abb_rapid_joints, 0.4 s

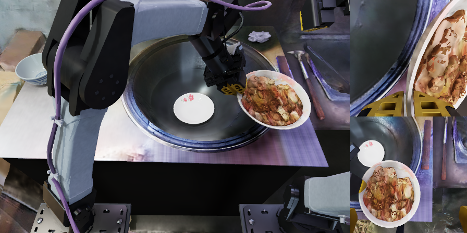R joints -12 76 98 -83 -6 -12, 273 -273 321, 49 0 -87, 2 -100 1, 93. L joints -40 119 98 -51 33 -31, 295 -138 123, -15 -58 -80, -20 -78 60, 5. Camera -105 13 559, 59 2 -81, 1 -100 -2
T_ROB_R: MoveAbsJ [-12.0,76.2,97.9,-83.2,-5.7,-12.1], vmax, fine, tool0;
T_ROB_R: g_MoveTo 93.0;
T_ROB_L: MoveAbsJ [-40.3,119.2,98.4,-51.3,32.6,-31.3], vmax, fine, tool0;
T_ROB_L: g_MoveTo 5.3;

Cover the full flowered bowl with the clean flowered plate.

T_ROB_R: MoveAbsJ [-8.1,75.8,87.1,-73.6,-5.3,-4.4], vmax, fine, tool0;
T_ROB_R: g_MoveTo 51.6;
T_ROB_L: MoveAbsJ [-33.2,108.0,82.0,-42.4,27.5,-37.0], vmax, fine, tool0;
T_ROB_L: g_MoveTo 0.0;
